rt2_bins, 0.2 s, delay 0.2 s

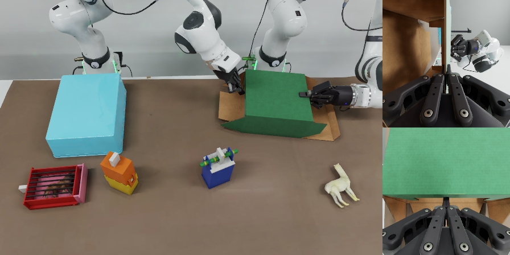R 317 202 101, 8 56 -83, 99 -14 0, 1. L 359 420 123, -11 -99 -8, -1 -7 100, 5. Camera 1052 -30 889, -59 4 -81, 4 100 2

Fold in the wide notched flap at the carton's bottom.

0 121 113 138 124 129 128 254 128 128 128 128 128 128 254
